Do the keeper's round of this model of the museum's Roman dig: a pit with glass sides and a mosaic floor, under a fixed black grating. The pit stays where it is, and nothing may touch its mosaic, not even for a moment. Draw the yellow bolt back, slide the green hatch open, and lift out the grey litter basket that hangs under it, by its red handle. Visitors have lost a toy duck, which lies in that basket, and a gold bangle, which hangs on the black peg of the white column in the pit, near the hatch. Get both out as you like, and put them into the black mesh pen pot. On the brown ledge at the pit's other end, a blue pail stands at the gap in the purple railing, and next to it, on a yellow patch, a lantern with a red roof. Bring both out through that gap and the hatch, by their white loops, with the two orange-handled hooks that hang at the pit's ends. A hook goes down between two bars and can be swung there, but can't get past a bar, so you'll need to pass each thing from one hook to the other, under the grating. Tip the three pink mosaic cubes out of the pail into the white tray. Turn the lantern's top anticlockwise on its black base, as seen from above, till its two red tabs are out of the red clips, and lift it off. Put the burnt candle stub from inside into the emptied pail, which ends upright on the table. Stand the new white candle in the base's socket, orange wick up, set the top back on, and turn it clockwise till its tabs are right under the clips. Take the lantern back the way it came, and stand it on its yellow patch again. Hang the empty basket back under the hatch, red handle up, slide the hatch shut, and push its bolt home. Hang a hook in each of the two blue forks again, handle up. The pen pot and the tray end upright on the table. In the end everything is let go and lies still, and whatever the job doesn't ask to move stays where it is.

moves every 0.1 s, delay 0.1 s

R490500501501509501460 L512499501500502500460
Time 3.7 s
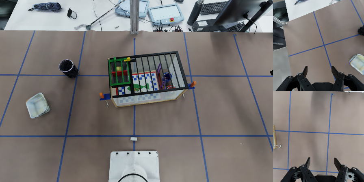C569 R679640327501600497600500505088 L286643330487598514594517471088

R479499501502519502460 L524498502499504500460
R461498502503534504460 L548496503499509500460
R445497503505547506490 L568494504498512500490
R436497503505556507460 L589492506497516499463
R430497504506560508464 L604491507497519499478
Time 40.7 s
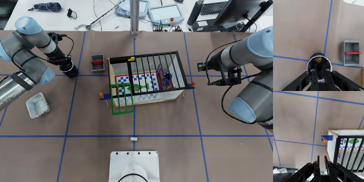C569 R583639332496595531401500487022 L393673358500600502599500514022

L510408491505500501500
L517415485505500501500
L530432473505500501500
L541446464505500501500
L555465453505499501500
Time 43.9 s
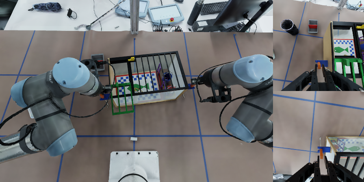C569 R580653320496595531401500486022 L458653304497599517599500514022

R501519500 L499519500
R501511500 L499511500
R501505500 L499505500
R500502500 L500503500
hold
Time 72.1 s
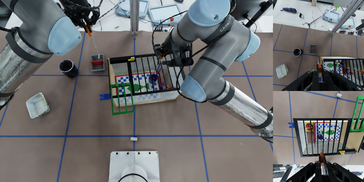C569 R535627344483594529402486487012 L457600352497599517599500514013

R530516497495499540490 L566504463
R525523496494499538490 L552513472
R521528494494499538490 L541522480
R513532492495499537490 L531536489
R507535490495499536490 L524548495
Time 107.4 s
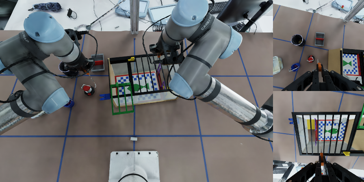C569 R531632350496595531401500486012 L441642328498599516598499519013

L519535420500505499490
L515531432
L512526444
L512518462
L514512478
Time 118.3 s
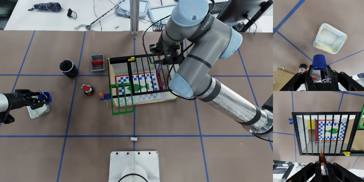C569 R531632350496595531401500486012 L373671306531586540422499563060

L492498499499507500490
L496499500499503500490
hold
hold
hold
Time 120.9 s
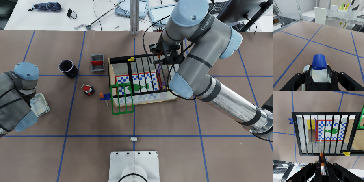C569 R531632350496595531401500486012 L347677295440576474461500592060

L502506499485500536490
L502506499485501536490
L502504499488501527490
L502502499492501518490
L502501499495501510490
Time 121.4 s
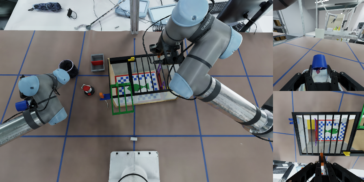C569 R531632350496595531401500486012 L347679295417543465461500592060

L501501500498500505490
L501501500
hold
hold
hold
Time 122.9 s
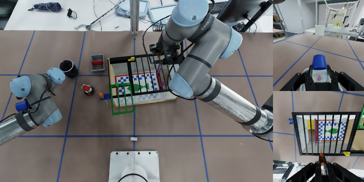C569 R531632350496595531401500486012 L347679295428562470461500592060

L503486501519500455490
L504485501520500455490
L515486505524495454490
L525486509527490454490
L538486515531483453490
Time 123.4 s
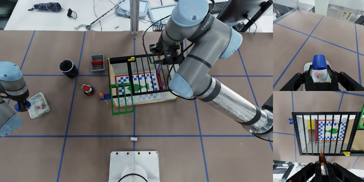C569 R531632350496595531401500486012 L348676296466593486459498591060

L548486519533478451490
L553485521534475451490
L555486521534472451490
L558487518535468456490
L561488515535463459490
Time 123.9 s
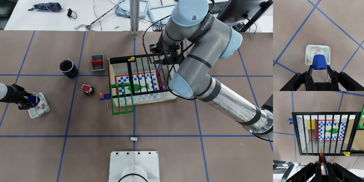C569 R531632350496595531401500486012 L362673303510598517437493578060

L564491510534455467490
L565493505531449475490
L565495501528444483490
L566496498526441488490
L562498495523442492490
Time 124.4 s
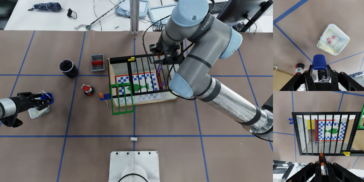C569 R531632350496595531401500486012 L379673305517583553409493540060

L560498494522445494490
L549508494519453496490
L538518495517460497490
L524534497514467497490
L513549498511472498490
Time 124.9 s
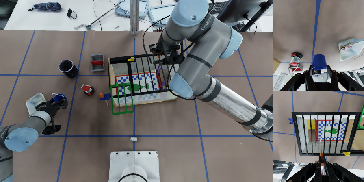C569 R531632350496595531401500486012 L396676304484569571402497481060

L506545499508480498490
L503536500505487499490
L501525500503493500490
L500518500501497500490
L500512500
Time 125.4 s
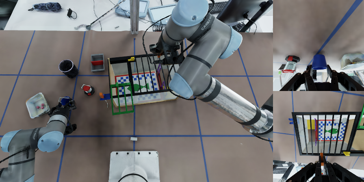C569 R531632350496595531401500486012 L398687304473564572406500465060

L500507500
L500504501
hold
hold
hold
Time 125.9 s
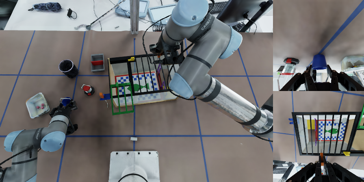C569 R531632350496595531401500486012 L398690304473564571406499465060

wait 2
L500499500500500500517
L500499500500500500517
L500499500500500500517
L500500500500500500517
L500500500500500500513
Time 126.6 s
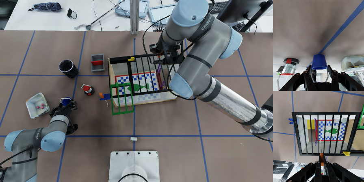C569 R531632350496595531401500486012 L398690304473564571406499465070

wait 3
L504492491
L507484482
L512472470
L514462460500499499500
L512453467498492495500
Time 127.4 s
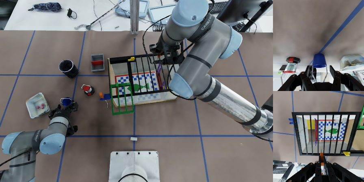C569 R531632350496595531401500486012 L400685299473564571407500464076

L508446476496485491500
L505442491493476485500
L503441502490469481500
L508452514489464478500
L514465522488461476500
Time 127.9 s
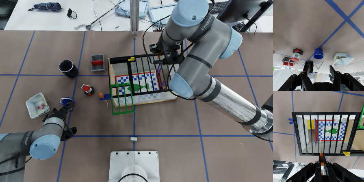C569 R531632350496595531401500486012 L402671295468571563415507449076

L524481533486455472500
L532492542484450469500
L538499549483446466500
L542501554482443465500
L544501556482442464500
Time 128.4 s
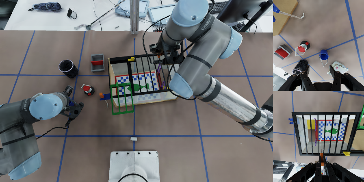C569 R531632350496595531401500486012 L408666305468588534452516414076

L545501558482441464500
L541500552484447467500
L536500547485453471500
L525499533490467480500
L515499522493479487500
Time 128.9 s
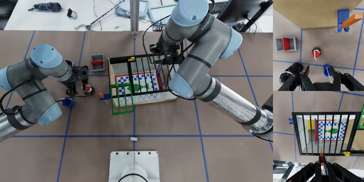C569 R531632350496595531401500486012 L422667321494600504516505401076

L508499512496489493500
L504499506498495496500
L502499503499497498500
hold
hold
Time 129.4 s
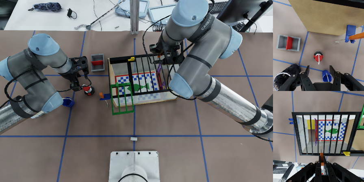C569 R531632350496595531401500486012 L424667324500600500525500403076

hold
hold
L505510501500500500460
L511521503500500500460
L510529502500500500460
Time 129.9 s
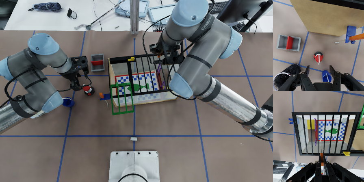C569 R531632350496595531401500486012 L424667325500600500526500403076

L507535500
L504529499500501500471
L501522499500501501487
L500514499500501501494
L500508498500500501494
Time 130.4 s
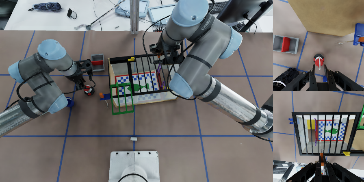C569 R531632350496595531401500486012 L426675325500600500526500403034

L500505498
L501503498
L501502499
L500502499
hold
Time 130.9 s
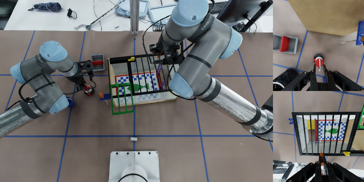C569 R531632350496595531401500486012 L426677325499600500526500404031

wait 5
L500500499500501500470
L500500499500501500470
L500500500500501500470
hold
L500499500500500500486
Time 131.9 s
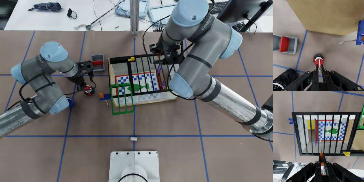C569 R531632350496595531401500486012 L426677325499600500525500403010

hold
L500500500
L500501500
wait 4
L499501500500490500496
L499501500500481500496
L499501500500465500496
L499501500500452500496
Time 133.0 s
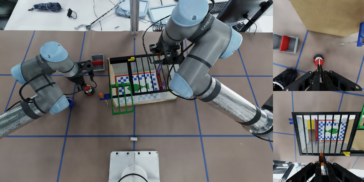C569 R531632350496595531401500486012 L426677325500600500532500405005

L499501500500442500496
L499501500500436500496
L499501499500433500496
L499501499500433500496
L499501499500439500496
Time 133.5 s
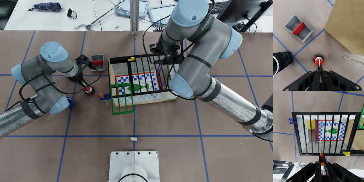C569 R531632350496595531401500486012 L426677325500600500583500444005

L498501499500446500496
L498501499500462500496
L498500499500475500496
L498500499500486500496
L499500499500493500496
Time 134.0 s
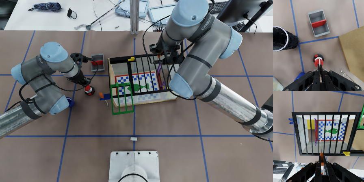C569 R531632350496595531401500486012 L426677325500600500599500483005

L499500499500497500496
hold
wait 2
L499492499
L499484499
L499474500
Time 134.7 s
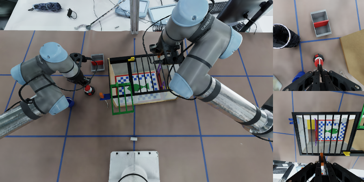C569 R531632350496595531401500486012 L426677325500600500599500487005

L500466501
L499463505500498500496
L499463509500497500496
L497473521500492500496
L494484533500487500496
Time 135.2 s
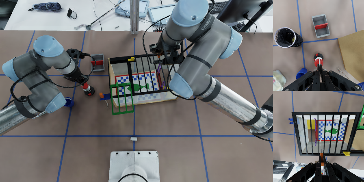C569 R531632350496595531401500486012 L426669325499600500599501488005

L491493546500481500496
L488500557500477500496
L489510552500479500496
L491519544500483499496
L494532529500489499496
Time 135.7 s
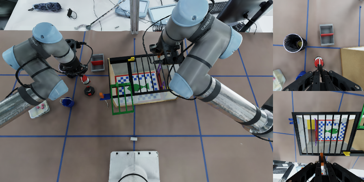C569 R531632350496595531401500486012 L423668339499600500600501508005

L497542517500494499496
L498537509501497500496
L500531504
L500521502
L500515501
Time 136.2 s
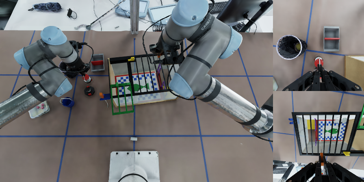C569 R531632350496595531401500486012 L422678343500600500599500513005

L500509500
L500506500
L500503500
hold
hold
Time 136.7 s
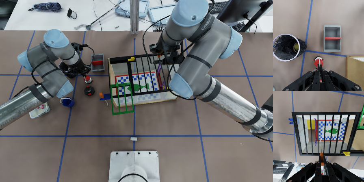C569 R531632350496595531401500486012 L422680344499600500599500513005

hold
hold
L500500500500500500528
L500500500500500500528
L500500500500500500528
L500500500500500500528
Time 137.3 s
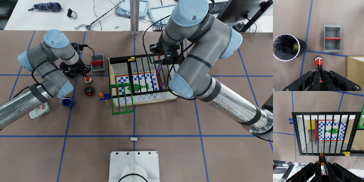C569 R531632350496595531401500486012 L422680344499600500599500513012

L500500500500500500513
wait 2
L500489495
L501479489
L504479479
L506482471
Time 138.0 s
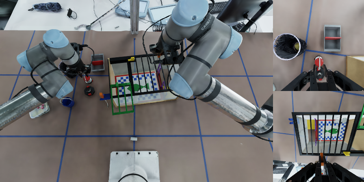C569 R531632350496595531401500486012 L422678342499600500599501513033

L509496453
L513508437
L513514435
L512516437
L509512454
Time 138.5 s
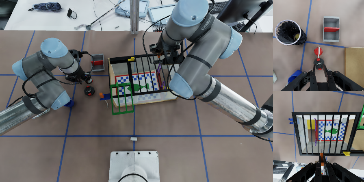C569 R531632350496595531401500486012 L425679326499600500599501513033

L506508470
L504504483
L503501492
L502500496
L501499498
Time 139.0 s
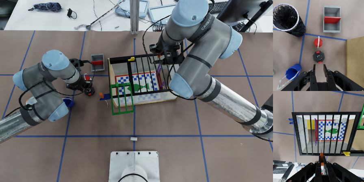C569 R531632350496595531401500486012 L427681319499600500599501513033

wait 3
L500507508
L499515515
L497523520
L497528523
L497531518
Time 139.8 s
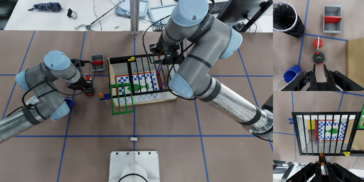C569 R531632350496595531401500486012 L426685322499600500599501513033

L498533511
L499526506
L500519502
L500512501
L501507501
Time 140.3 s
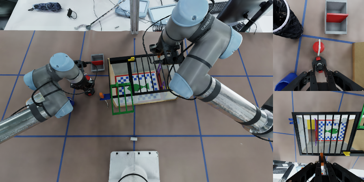C569 R531632350496595531401500486012 L426692325499600500599500513033

L501504501
L501502501
hold
hold
hold
L500500500499500500468
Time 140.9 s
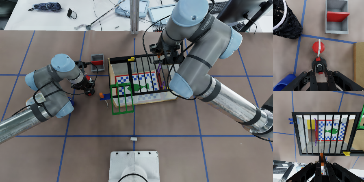C569 R531632350496595531401500486012 L426693325499600500599500513033

L500500500499500500468
L500500500499500500468
hold
L499499500500500500482
L499499500500500500482
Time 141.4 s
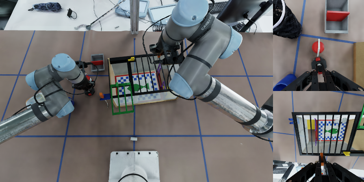C569 R531632350496595531401500486012 L426693325499600500599501513019

L499499500500500500482
hold
L499491500
L499483500
L499472500
L499464500
L497454498502499500490
L496446496
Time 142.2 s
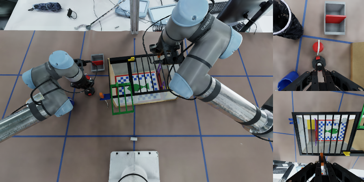C569 R531632350496595531401500486012 L426687325499600499599501513019

L488451487507497501490
L481459477512495503490
L467472461520491505490
L456483446527489507490
L445488433533486508490
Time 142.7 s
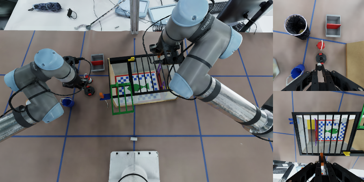C569 R531632350496595531401500486012 L421675320497600508598502517019

L438489424538484509490
L443489430535486508490
L451488439531487506490
L467489459522492503490
L480491474514495502490
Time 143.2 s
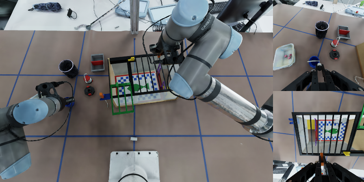C569 R531632350496595531401500486012 L403674298483589542594502534019

L490494486508498500490
L496496493504499500490
L499497497
L500498498
L500498499
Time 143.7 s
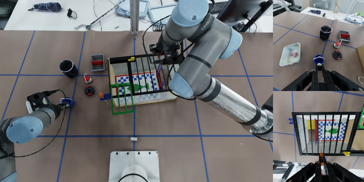C569 R531632350496595531401500486012 L401673295481586547593501536019

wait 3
L498506505
L495513512
L494519515
L494522517
L494526518
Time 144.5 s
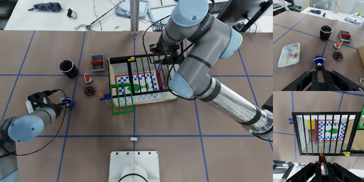C569 R531632350496595531401500486012 L400675296481586548593500536019

L493530519
L493532520
L492534520
L494526516
L496518511
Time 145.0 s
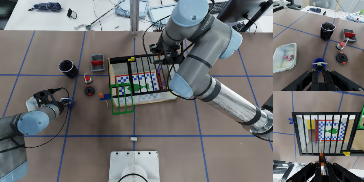C569 R531632350496595531401500486012 L398684302481586548593500536019

L498510507
L499505504
L500502502
hold
hold
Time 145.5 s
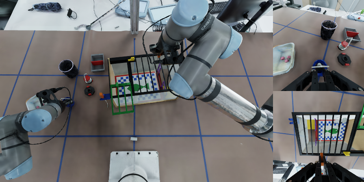C569 R531632350496595531401500486012 L397687304481586548593500536019

hold
hold
L500499500500500500514
L500499500500500500507
L500499500500500500507
L500499500500500500507
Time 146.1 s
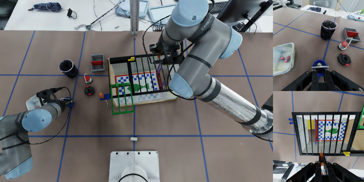C569 R531632350496595531401500486012 L397687304481586548593500536026

hold
hold
hold
hold
hold
